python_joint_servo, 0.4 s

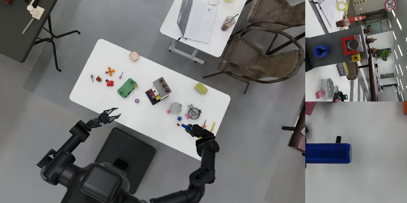R joints -85 -47 135 -59 131 17 -52, 475 -347 74, -5 46 -89, -100 -2 5, 24. L joints 35 25 -2 -113 7 -16 -23, 354 164 171, 78 -62 -8, -62 -76 -19, 39. Camera 423 -72 1383, 9 4 -100, 45 -89 0
right.servo_j([-1.485, -0.828, 2.349, -1.033, 2.286, 0.300, -0.906])
right.gripper.move(0.024)
left.servo_j([0.613, 0.440, -0.030, -1.975, 0.122, -0.281, -0.407])
left.gripper.move(0.039)

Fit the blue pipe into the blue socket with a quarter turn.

right.servo_j([-1.428, -0.834, 2.289, -0.983, 2.117, 0.286, -1.007])
right.gripper.move(0.013)
left.servo_j([0.614, 0.477, -0.107, -2.151, -0.044, -0.135, -0.397])
left.gripper.move(0.037)
